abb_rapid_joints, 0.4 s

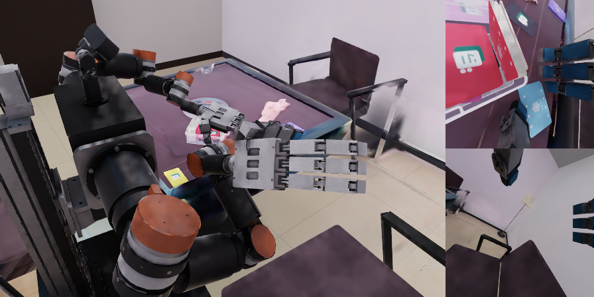R joints 154 -98 31 106 -101 -115 -113, 369 -449 351, 93 1 -36, 0 100 2, 140, tips -102 -34 150, -163 -199 128, -134 -218 126, -105 -236 123. L joints -158 -73 -15 92 -23 -17 146, 440 55 15, 15 6 -99, 87 -48 11, 40, tips -100 61 138, -107 128 140, -69 125 130, -40 135 122. Camera -92 -880 768, 40 72 -57, 88 -48 0
T_ROB_R: MoveAbsJ [154.4,-98.1,30.5,105.6,-101.2,-114.7,-113.2], vmax, fine, tool0;
T_ROB_R: g_MoveTo 140.3;
T_ROB_R: Set_thumb [-101.6,-33.8,149.6];
T_ROB_R: Set_index [-162.7,-199.0,128.0];
T_ROB_R: Set_middle [-133.7,-217.5,125.7];
T_ROB_R: Set_ring [-104.7,-235.9,123.3];
T_ROB_L: MoveAbsJ [-157.9,-72.9,-14.9,91.7,-23.3,-17.4,146.3], vmax, fine, tool0;
T_ROB_L: g_MoveTo 39.9;
T_ROB_L: Set_thumb [-100.1,61.0,138.3];
T_ROB_L: Set_index [-107.4,128.4,140.4];
T_ROB_L: Set_middle [-69.3,125.2,130.4];
T_ROB_L: Set_ring [-40.0,134.9,122.3];

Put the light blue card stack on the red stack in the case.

T_ROB_R: g_MoveTo 140.4;
T_ROB_R: Set_index [-162.9,-199.1,127.9];
T_ROB_R: Set_middle [-133.8,-217.7,125.6];
T_ROB_R: Set_ring [-105.3,-236.7,122.7];
T_ROB_L: MoveAbsJ [-160.8,-73.3,-13.8,91.7,-26.0,-19.1,146.1], vmax, fine, tool0;
T_ROB_L: g_MoveTo 30.7;
T_ROB_L: Set_thumb [-99.9,61.0,138.4];
T_ROB_L: Set_index [-107.2,128.2,140.4];
T_ROB_L: Set_middle [-64.1,116.1,124.4];
T_ROB_L: Set_ring [-35.1,125.3,114.3];
